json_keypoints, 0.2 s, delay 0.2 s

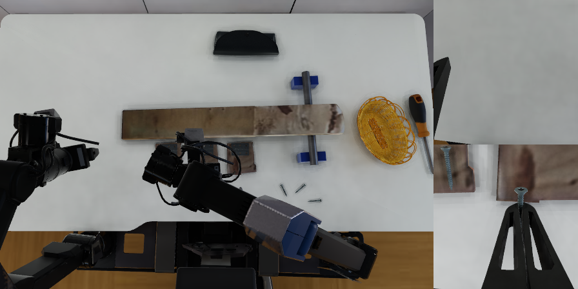R 201 54 56, 22 5 -97, 8 -100 -4, 4. L 221 328 121, 25 5 -97, 21 -98 0, 94. Camera 151 2 840, 14 1 -99, 3 -100 0
{"right": {"points": [174.2, 47.5, 173.3, 199.6, 66.1, 56.9, 201.7, 42.0, 56.0]}, "left": {"points": [191.0, 321.7, 236.8, 232.9, 272.0, 120.9, 209.4, 383.6, 120.7]}}

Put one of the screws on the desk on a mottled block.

{"right": {"points": [183.2, 57.7, 138.5, 207.4, 77.3, 21.1, 208.5, 40.0, 21.0]}, "left": {"points": [191.0, 321.7, 236.7, 232.9, 271.7, 120.8, 209.3, 383.9, 120.6]}}
